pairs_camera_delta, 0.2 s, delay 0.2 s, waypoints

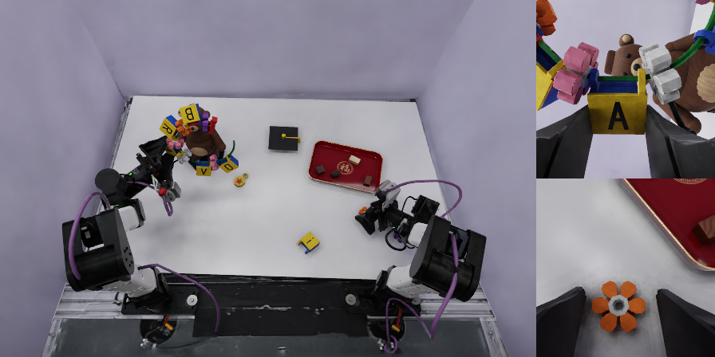R 308 102 1025, -58 -37 73, 77 -55 33, 62. L -273 -88 901, 74 -61 29, 19 60 78, 43. Camera 949, 0 -52 -86

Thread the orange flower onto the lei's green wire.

R: position x=+0 y=+2 z=+1 rotation rx=-0.4 ry=+0.2 rz=-0.5 grip=-24 | L: position x=+0 y=+0 z=+0 rotation rx=+0.2 ry=-0.2 rz=-0.2 grip=-43
